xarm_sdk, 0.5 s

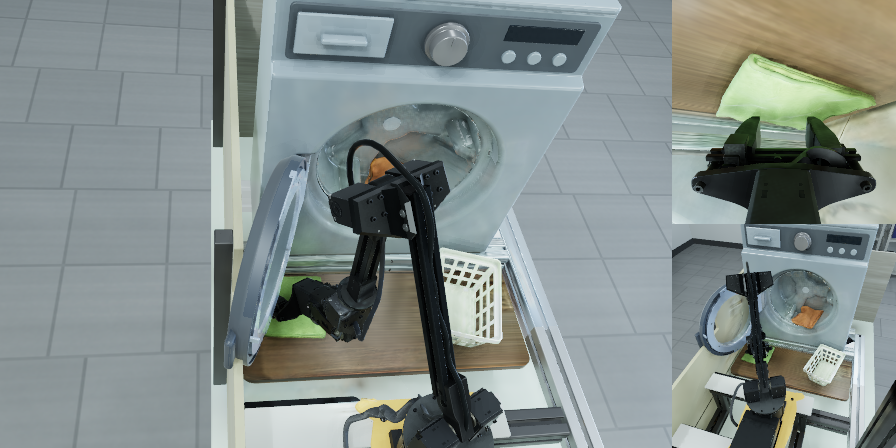R 270 134 27, 69 35 -64, -46 89 0, 43. Camera -200 249 813, 59 -20 -78, -12 -98 16
arm.set_servo_cartesian([269.8, 133.7, 27.2, -179.8, 50.3, -152.8])
arm.set_gripper_position(653)

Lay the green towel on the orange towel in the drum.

arm.set_servo_cartesian([273.3, 135.5, 18.2, -180.2, 50.1, -153.0])
arm.set_gripper_position(0)
